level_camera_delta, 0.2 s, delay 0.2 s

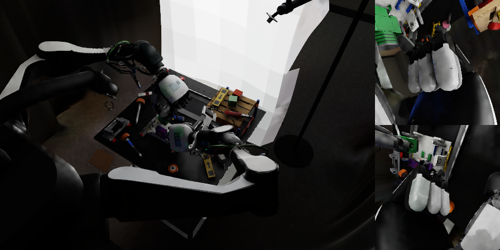R 13 845 634, 14 96 23, 97 -8 -24, 80, tips 33 123 72, 35 18 80, 23 74 6, 39 72 -7, 54 70 -19. L -88 802 723, -42 70 -58, 86 10 -50, 25, tips 36 -98 73, 36 -47 76, 19 -74 13, 34 -73 -1, 49 -73 -14. Camera 899, 0 77 64, 100 0 0

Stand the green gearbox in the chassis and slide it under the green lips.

R500500500500500500505t500500500i500500500 L514511501494500502475t500500500
